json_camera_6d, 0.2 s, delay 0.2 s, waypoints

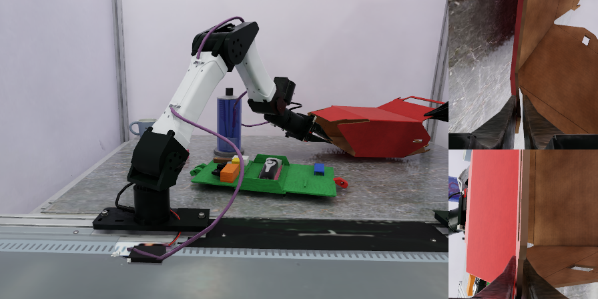R 579 -99 951, -65 1 76, 38 87 32, 2. L 301 -28 995, 83 36 42, 44 -90 -8, 4. Camera 300, 0 -96 -26
{"right": {"position": [0.579, -0.099, 0.951], "rotation": [0.654, -0.498, 0.569, 0.380, 0.867, 0.322], "gripper": 0.002}, "left": {"position": [0.301, -0.028, 0.995], "rotation": [-0.352, -0.251, 0.902, 0.436, -0.897, -0.079], "gripper": 0.004}}

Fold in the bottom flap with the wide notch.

{"right": {"position": [0.580, -0.095, 0.953], "rotation": [0.663, -0.490, 0.567, 0.389, 0.872, 0.299], "gripper": 0.000}, "left": {"position": [0.316, 0.009, 0.976], "rotation": [-0.272, -0.265, 0.925, 0.447, -0.886, -0.122], "gripper": 0.000}}
